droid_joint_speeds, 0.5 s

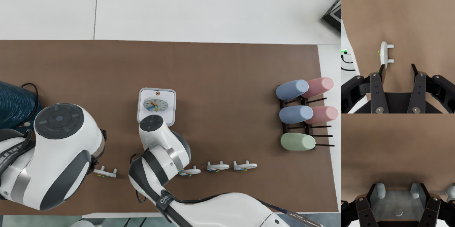R joints 36 32 10 -100 15 107 35, 322 38 11, -53 -5 -84, 7 -100 1, 69. L joints 19 -7 -45 -123 0 100 -97, 399 252 175, -28 20 -94, 92 -22 -32, 48. Camera 467 7 765, 14 -1 -99, 0 -100 1

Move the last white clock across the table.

[0.01, 0.00, -0.01, 0.00, 0.00, 0.00, 0.00, 0.00, -0.01, -0.06, 0.01, -0.08, -0.04, 0.04, 0.02, 0.45]
